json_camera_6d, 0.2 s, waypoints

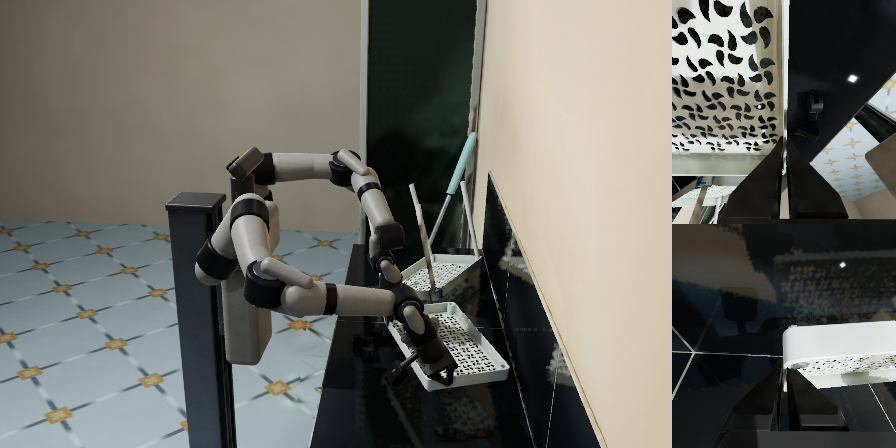R 246 345 1468, 44 76 49, -23 -43 87, 4. L 135 250 1713, -2 90 44, -97 8 -21, 3. Base. Camera 925, 0 -94 -34
{"right": {"position": [0.246, 0.345, 1.468], "rotation": [-0.871, 0.491, 0.015, -0.227, -0.430, 0.874], "gripper": 0.004}, "left": {"position": [0.135, 0.250, 1.713], "rotation": [0.229, 0.435, -0.871, -0.973, 0.084, -0.214], "gripper": 0.003}, "base": [0.000, 0.000, 0.000]}

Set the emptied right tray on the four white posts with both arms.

{"right": {"position": [0.235, 0.304, 1.454], "rotation": [-0.875, 0.481, 0.054, -0.182, -0.429, 0.885], "gripper": 0.000}, "left": {"position": [0.136, 0.209, 1.705], "rotation": [0.188, 0.426, -0.885, -0.982, 0.074, -0.173], "gripper": 0.000}, "base": [0.000, 0.000, 0.000]}
